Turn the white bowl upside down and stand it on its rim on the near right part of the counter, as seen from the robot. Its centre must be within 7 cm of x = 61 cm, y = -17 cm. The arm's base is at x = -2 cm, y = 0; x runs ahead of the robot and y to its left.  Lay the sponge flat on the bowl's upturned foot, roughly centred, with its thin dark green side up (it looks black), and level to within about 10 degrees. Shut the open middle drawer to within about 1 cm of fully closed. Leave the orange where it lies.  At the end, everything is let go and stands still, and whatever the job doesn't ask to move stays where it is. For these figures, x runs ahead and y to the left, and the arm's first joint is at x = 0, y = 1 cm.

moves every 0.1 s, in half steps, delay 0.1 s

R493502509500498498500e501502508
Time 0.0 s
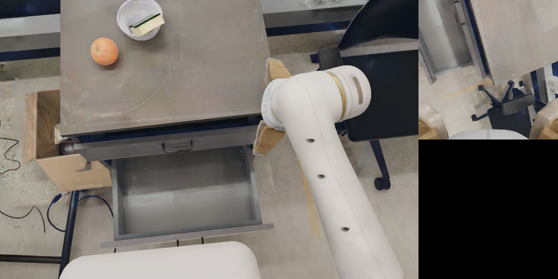C572 R524680329484592535483532407176e540649217

R476510540505490492500e503504534
R449520578509478487500e504510567
R418530609514468483500e503518597
R388536631518462483500e499526620
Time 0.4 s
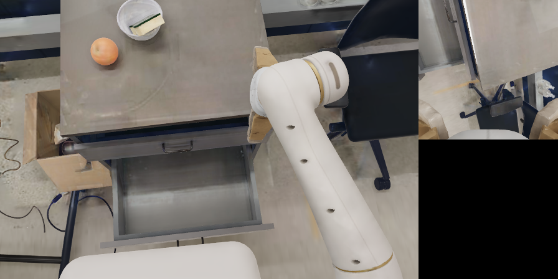C572 R518682339488591539495539408176e540651225

R365538639519458486500e494534634
R347536637521458488500e488544639
R338534628523460494500e482552637
R339530614522462498500e477556626
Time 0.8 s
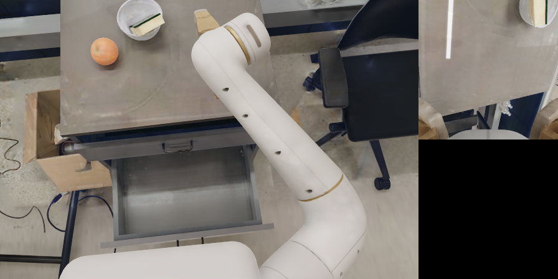C572 R491688367486585551526552419176e538658250

R355528595520468502500e474556612
R373522575518474506500e474550592
R405516554512482505500e478540566
R443512529506490505500e484526541
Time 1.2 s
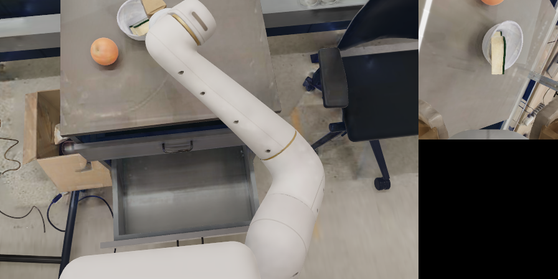C572 R465692385475577559541564435176e534667270

R475506512e494512518
R496502504
hold
hold
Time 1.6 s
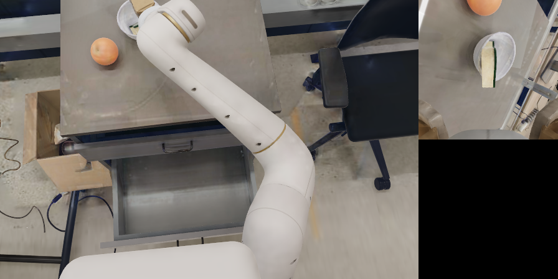C572 R459693387472575560542565437176e532670275

hold
R501502506500500500482
R503504508500500500482
R503510512500500500460
R505512516500500500468
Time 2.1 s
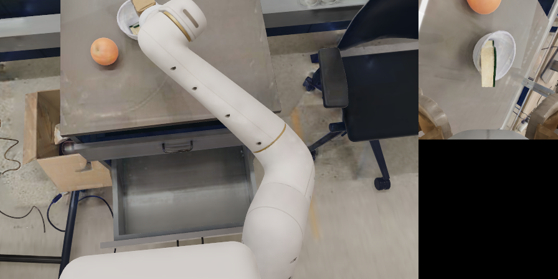C572 R460693388472575560542566437152e532671276

R504516520500500500460
R502518520500500500467
R500526524500500500460
R496532528500500500465
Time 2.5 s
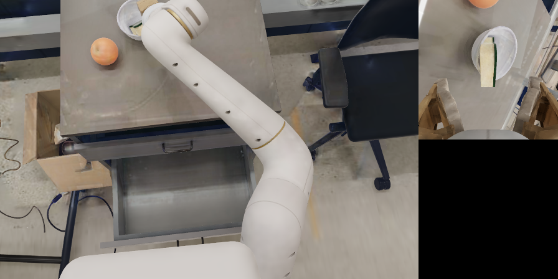C572 R461696392472575560542566438095e532673278

R489542531498500500468
R483548535498500500482
R483540529500500500493
R488530519
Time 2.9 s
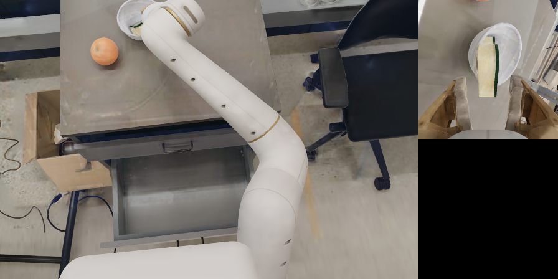C572 R459704398472575560542566438057e530676283

R495516508500500500460
R498508502498500500460
R498504500498500498460
R498504500500500500478
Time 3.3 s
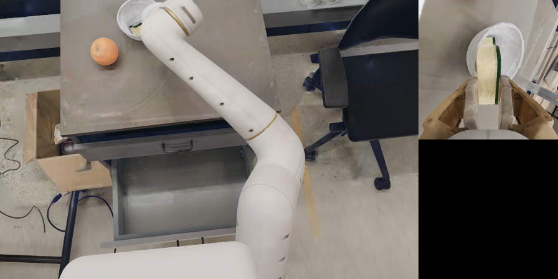C572 R458706400472575560542566437020e530677285

R498502500500500500485
R500504498500500500485
R498504500500500500485
R503482494506502503490
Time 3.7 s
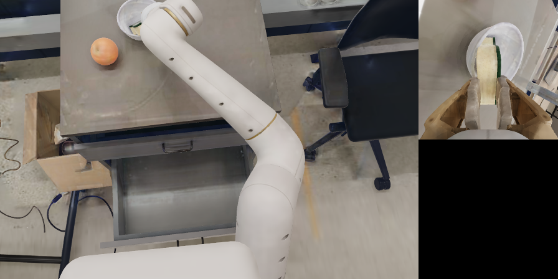C572 R458706400472575560542566438017e530677284

R507458489512506505490
R514428477519510508490
R519414470527512508490
R523442450527512508490
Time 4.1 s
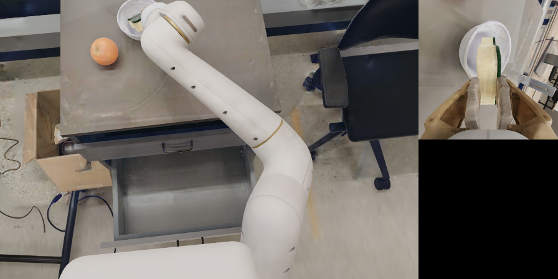C572 R459698398472567569535574442017e533673277

R524476432525510508490
R525492442520508506490
R525504442516508503490
R520518438516508503490
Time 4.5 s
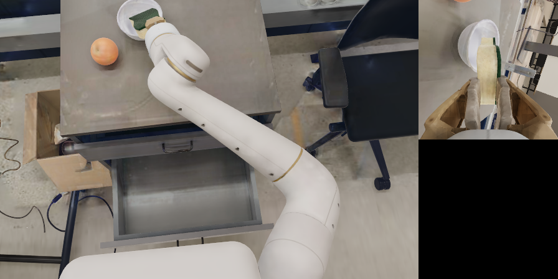C572 R462693387473553581526584453017e541666259

R520522432518508504490
R514512457510504501490
R514514457510504501490
R513520445516506505490
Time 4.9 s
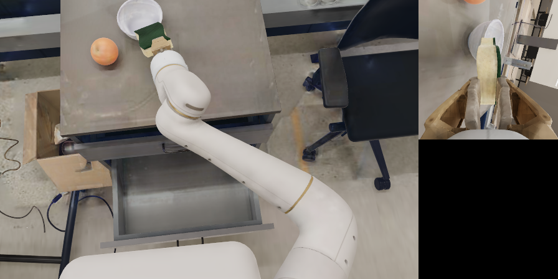C572 R465697376476544587521589460017e544662245

R518526431516506503490
R514514457508504501490
R514514459510504501490
R511520445516506505490
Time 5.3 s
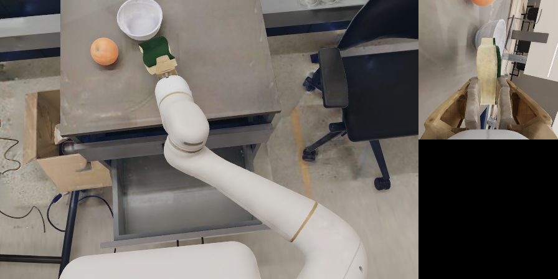C572 R468701366478535591516593468017e543659232

R516530431516508503490
R512518459508504501490
R514518459508504501490
R513522443514506505490
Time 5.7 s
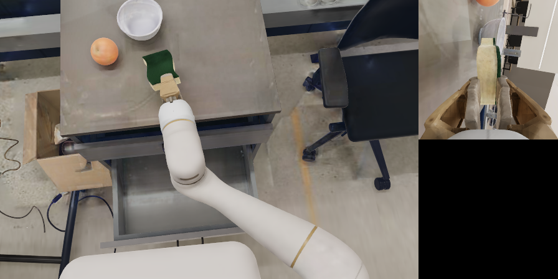C572 R470705356481525595511597477017e542657223

R518530433514508503490
R514520461508504501490
R512520459510504503490
R513524445514506505490
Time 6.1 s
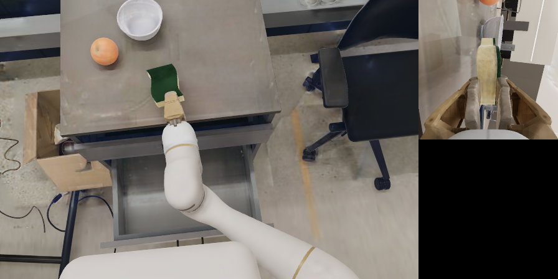C572 R472709346484516597507599485017e541657215

R513532441512506503490
R512522461508504503490
R506528478506504503490
R505532486508506503490
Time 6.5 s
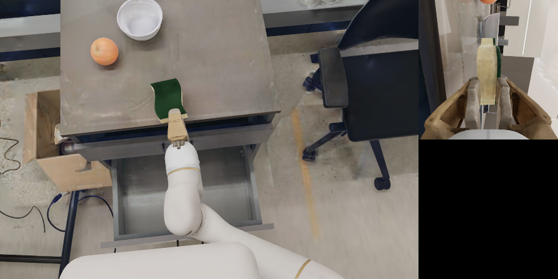C572 R475714337488507599504600494017e541658212

R493536487508500505490
R491530489506498505490
R495526491502500502490
R495520493502500502490
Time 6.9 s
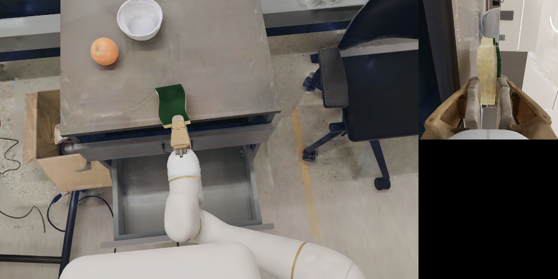C572 R476719335491501600501600499017e547662221

R494516495504500502490
R494514495
R496516496502500500490
R500514496
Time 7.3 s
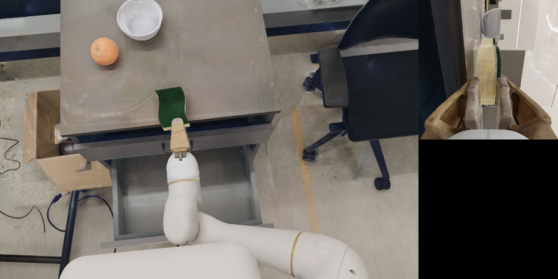C572 R475721334492498600500600502017e549665227

R496516496502500502490
R498508496
R496508498
hold
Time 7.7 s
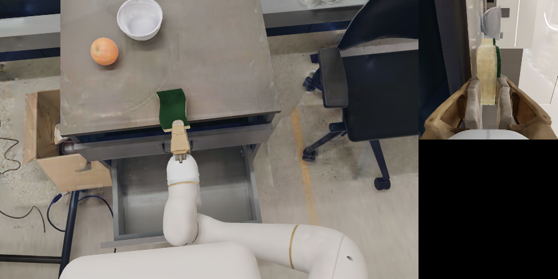C572 R475723334493496600499600503017e550667232

hold
R498506500
R498512500
R500512500
R500512498
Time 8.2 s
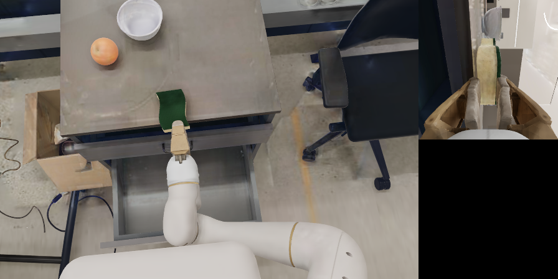C572 R475724334492496600499600503017e551667233

R500512498
R500510500
R500510500
R500512500
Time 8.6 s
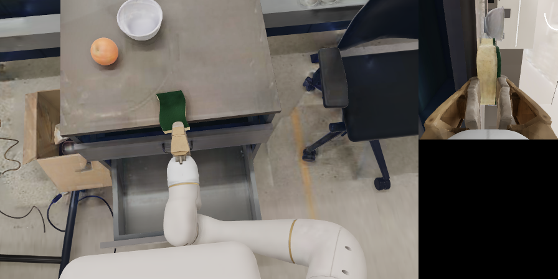C572 R475726334492496600499600503017e552668236

R500512500
R500514500
R500516500
R500500500500500500490
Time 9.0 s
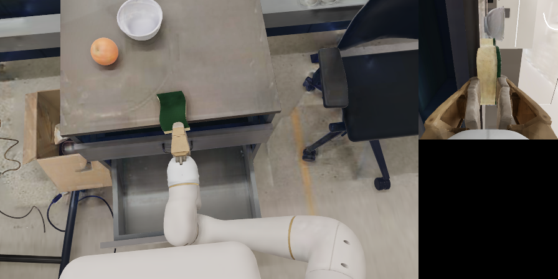C572 R475727334492496600499600504017e552669238

R500500500
R500500500
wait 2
R500500502500500500527
R500500502500500500527
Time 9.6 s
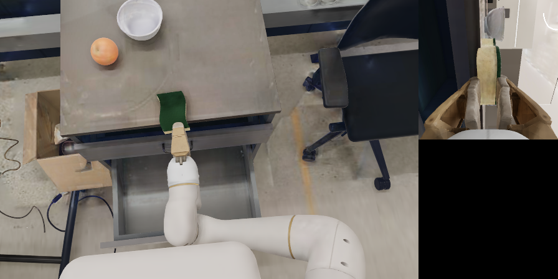C572 R475727334492496600499600504020e552670238

R500500500500500500519
hold
hold
hold
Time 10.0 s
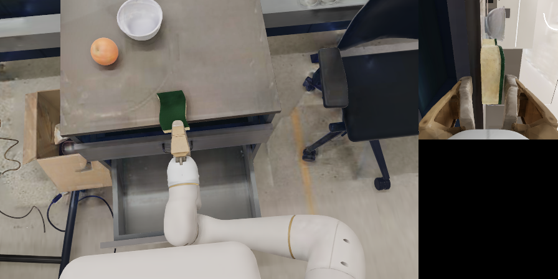C572 R475727334492496600499600504042e552669237

hold
R504498478
R506498456
R507486446
R509474449
R509442471508496483500
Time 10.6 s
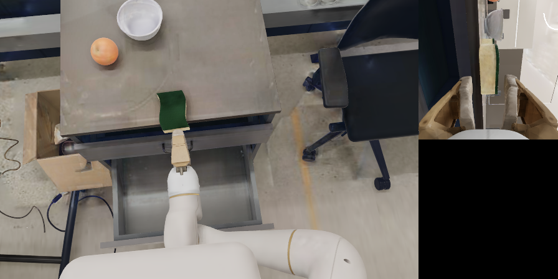C572 R475725326492496600498600504042e548665226

R507416491513494469500
R512404505515496465505
R511408511515494465505
R512428525515496465509
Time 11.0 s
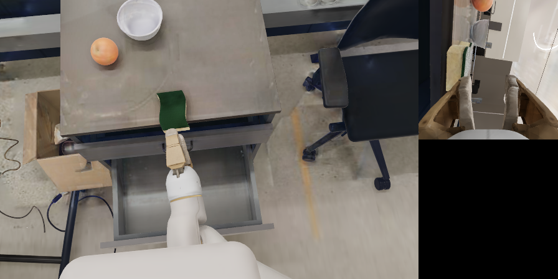C572 R474711323482491598517598512045e534655200

R511446537515496465508
R492468549513490469514
R487482559511490469511
R478498564508486473518
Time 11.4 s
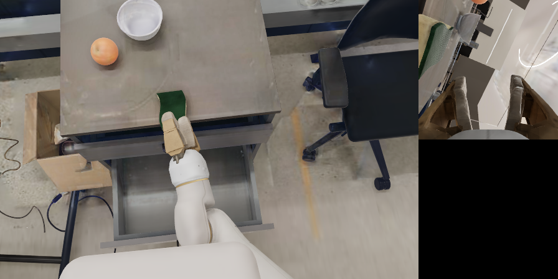C572 R475702332475487596542588523060e533654199

R478506568510488475514
R486508549507492485507
R482508549505490484514
R484510563508490475513
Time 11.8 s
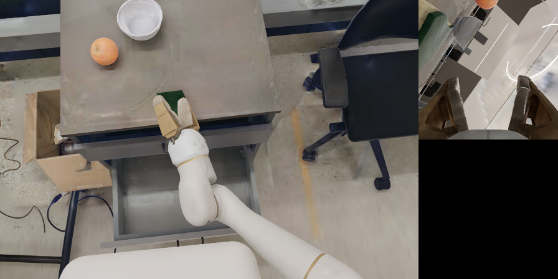C572 R471703343465486593555577532079e545659216

R488508549508494483507
R485510551508494483514
R484510563508490475513
R488510549506492482507
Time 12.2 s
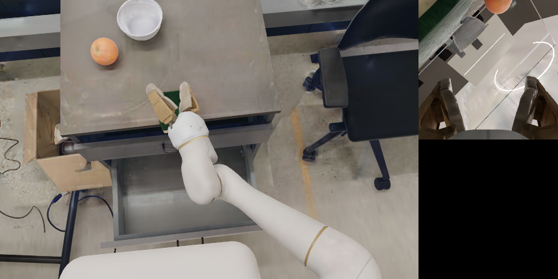C572 R469705354457487590566564540098e550663229

R487508551508494483514
R484510563508492475513e520532564
R488508549506494482507e522532550
R491508551505494484514
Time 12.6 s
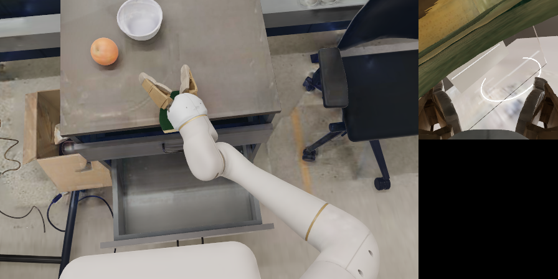C572 R466707365451490586573550547113e553667240

R484510563510490475513
R487508551508492483507
R487510551506494482514e514534549
R486510563510492475513e511538557
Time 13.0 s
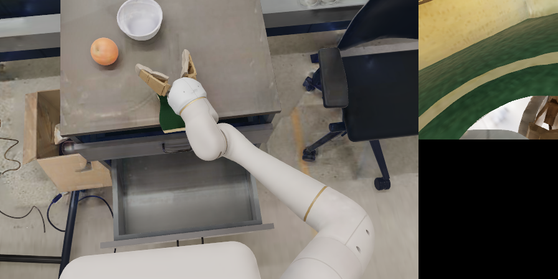C572 R464709375445494583577535554130e554671250

R490510549505494486507
R490510547506494482514
R487508551508492479513e496522544
R487506551508494481507e498528544
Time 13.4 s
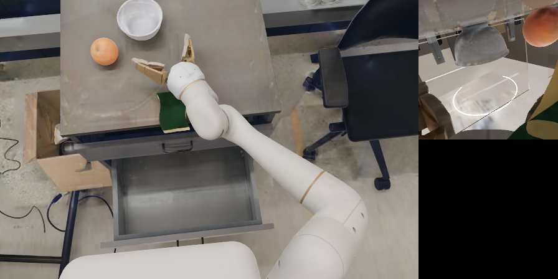C572 R462711386439498580578519560148e554676259

R493506530503498492500
R494504524503498494514
R496504528503496490513
R494504526503496490507
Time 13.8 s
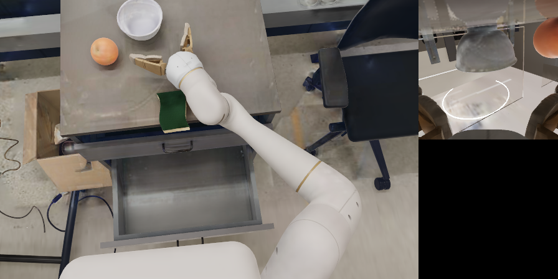C572 R461713392437501578577510563161e554679265

R496502522503498492500e500514518
R496502518503498494500e503518516
R497500514502498498500
R499500512
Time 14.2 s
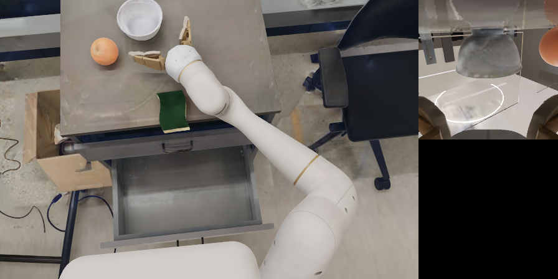C572 R460714396436503576576504564165e553681268

R499502512502500496500
R499502514503498494500
R497500512
R499498508
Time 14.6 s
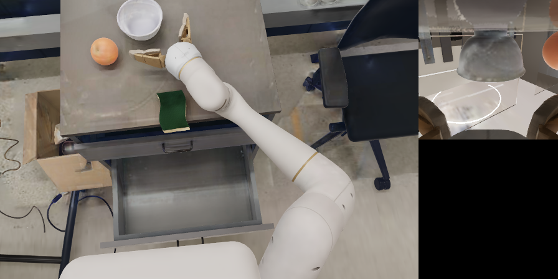C572 R460714398435504576576501565165e552681270

hold
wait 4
R487502515
R473506530
R461510537500500498493
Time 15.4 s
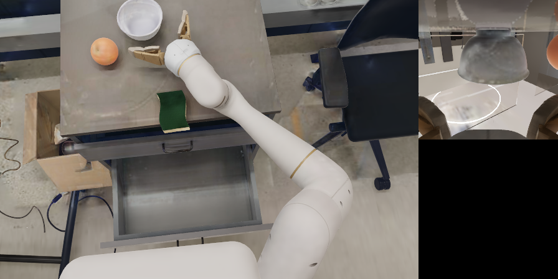C572 R458714401435504576576501565165e550682272

R458512540500500498493
R463508535500498500493
R471508528e483518533
R487506515500500500460
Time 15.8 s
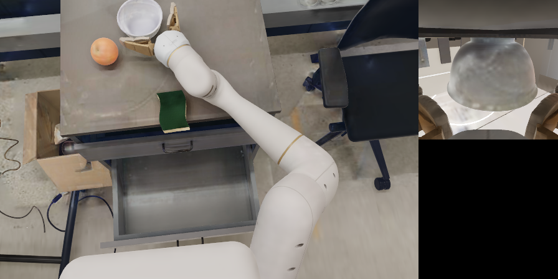C572 R451716409435504576576500565157e545683280

R494502503498500502460
R496498500500500502460
R500498500500500500460
R500498500500500500460
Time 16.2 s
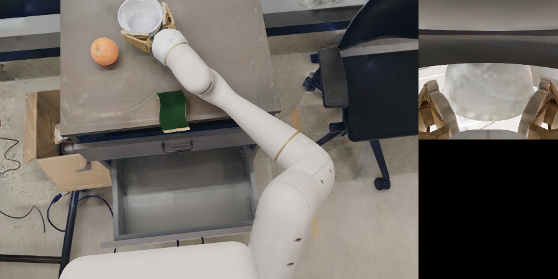C572 R450717410435505576576500565124e544684282

R500498498500500500460
R502482498502502496490
R502464496505502492490
R501454490514500483490
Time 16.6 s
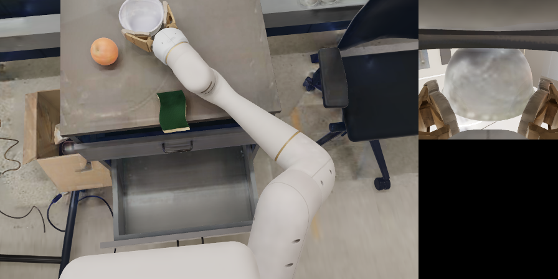C572 R451715410436505576576499565124e543682281

R501458486520500476490e488466475
R505468486520502474490
R507472487520502474490
R505474486520502474490
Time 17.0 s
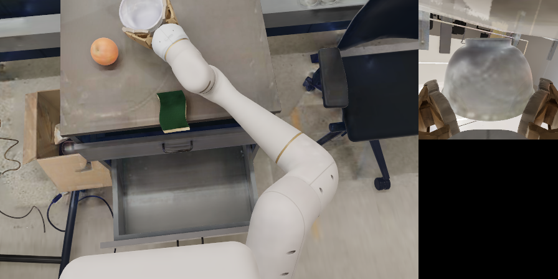C572 R453709409437506578575477562124e540675277

R505476488520504474490
R501484490511502485490
R495492493
R496498496
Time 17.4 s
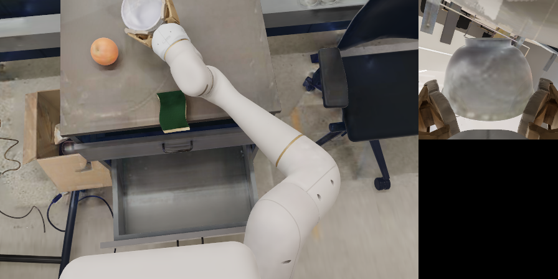C572 R455705408440506580572461557124e538671273

R498500496
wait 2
R509500489507500489490
R520500482514502477490
R532496479517504469490
R530494475519502466490
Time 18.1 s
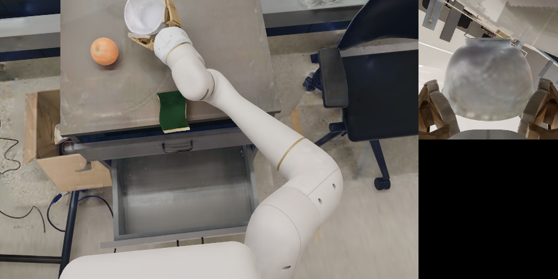C572 R457706405441508580567450554124e538668270

R527492470521502466490e505480462
R529496470519504468490
R533496471517504469490
R533494473519502466490
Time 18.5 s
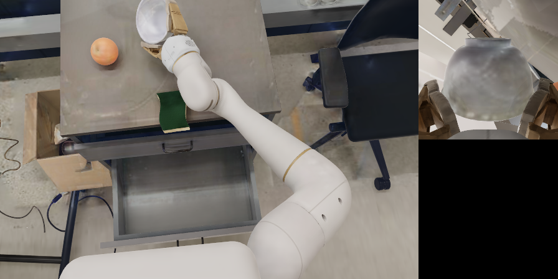C572 R464706400445511583553428545124e538663263

R529494472519502466490
R529496472519502468490
R529494470519502466490e507488464
R531496471517502465490e507488463
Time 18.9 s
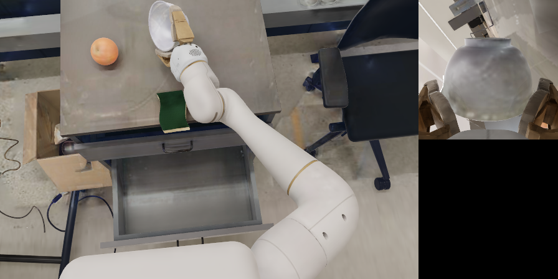C572 R471705394449513585532411533124e538658255

R535496471517502467490
R535494473517504465490
R533494473517504465490
R527494470517502465490
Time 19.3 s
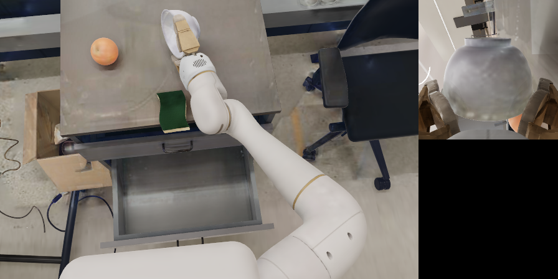C572 R478705389455515588509403521124e538655248

R529496470517502465490
R531496471515502467490
R531496471515502465490
R531494471515502465490
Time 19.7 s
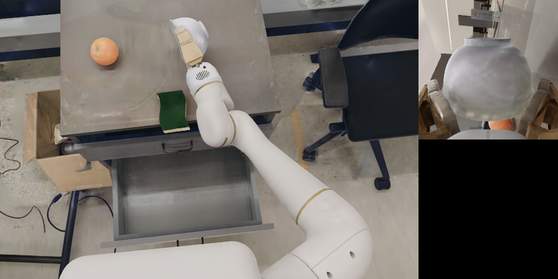C572 R485705383460515590483402509124e537652241

R531496471515502465490
R531496473513502465490
R531500473513502465490
R531500473513502465490
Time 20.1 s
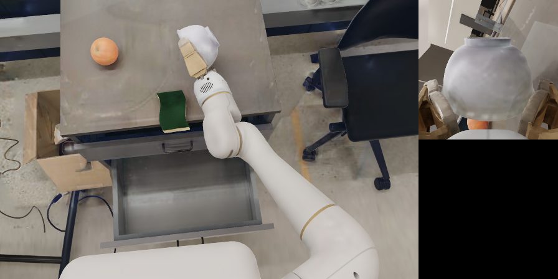C572 R491704377465516592457410500124e537650234

R531506473511504465490
R529508472511504465490
R526510474511502463490
R526512474511502463490
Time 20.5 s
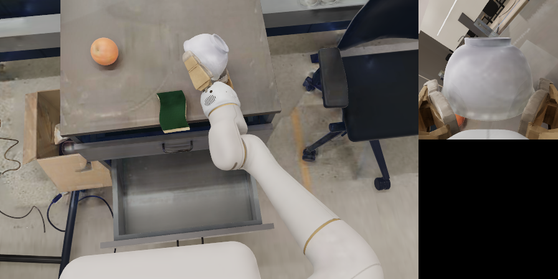C572 R497706372472517594434425494124e537649228

R528514474509502465490
R526516474509502465490
R526516476509504465490
R526520476509504463490
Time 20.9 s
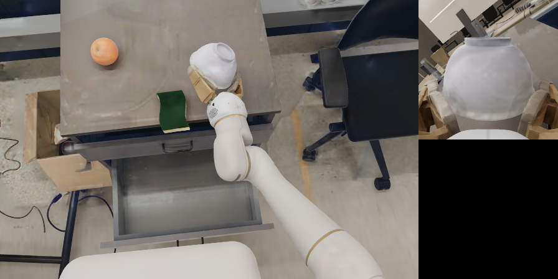C572 R503709367478517596416446490124e537649224

R524522476509502463490
R524524478507502464490
R522526480507502464490
R520528482507502463490
